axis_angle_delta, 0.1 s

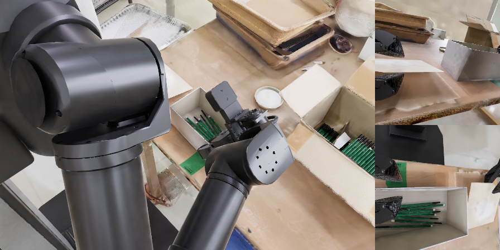R 262 -175 67, 2 57 -82, 100 -4 0, 25. L 280 127 45, 72 -60 -34, -42 1 -91, 27. Camera -91 -473 803, 40 42 -81, 73 -69 0

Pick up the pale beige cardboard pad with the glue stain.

right position: 0.0 -2.0 2.9; gripper: 3.0
left position: -2.5 1.0 -0.7; rotation: 0.55 0.47 0.69 0.2; gripper: 2.7
